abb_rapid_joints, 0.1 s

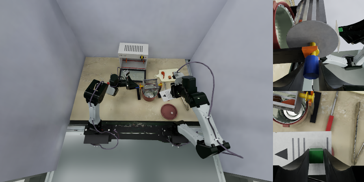R joints 16 52 64 -57 -1 -4, 228 -245 257, 68 21 -70, 32 -95 2, 22. L joints -21 117 49 69 63 -81, 322 2 159, 11 -99 0, -15 -2 99, 23. Camera -156 20 979, 47 -1 -88, 1 -100 2
T_ROB_R: MoveAbsJ [15.6,51.9,64.2,-56.5,-1.2,-3.9], vmax, fine, tool0;
T_ROB_R: g_MoveTo 22.0;
T_ROB_L: MoveAbsJ [-21.0,117.1,49.0,68.6,62.6,-81.3], vmax, fine, tool0;
T_ROB_L: g_MoveTo 23.0;

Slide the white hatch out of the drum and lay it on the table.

T_ROB_R: MoveAbsJ [27.2,50.5,59.8,-54.5,3.7,1.3], vmax, fine, tool0;
T_ROB_R: g_MoveTo 0.0;
T_ROB_L: g_MoveTo 0.0;
